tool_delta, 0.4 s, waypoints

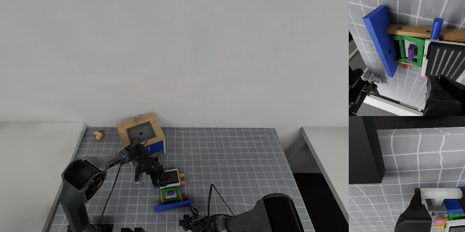R 92 885 139, 1 96 27, -100 -1 7, 55. L -47 863 318, 52 84 -16, -6 23 97, 8. Camera 965, 0 78 63, 100 0 0

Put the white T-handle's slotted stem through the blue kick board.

R517560534493500477460 L500500500500500500492
